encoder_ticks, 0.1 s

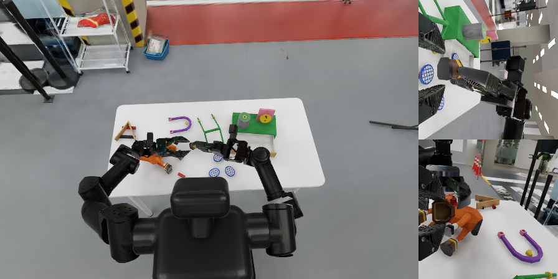R joints -18 -21 17 -95 -110 55 -28, 465 36 169, 35 84 -41, 5 -45 -89, 33. L joints -42 44 -66 -68 51 -25 -58, 467 68 161, 9 -99 -13, -100 -8 -3, 48. Camera -96 -15 1280, 47 -2 -88, -3 -100 0
1839,1806,2236,970,791,2679,1732,33,1570,2547,1295,1271,2631,1760,1385,48

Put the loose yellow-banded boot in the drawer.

1839,1806,2236,970,791,2679,1732,0,1572,2559,1300,1268,2640,1756,1374,48
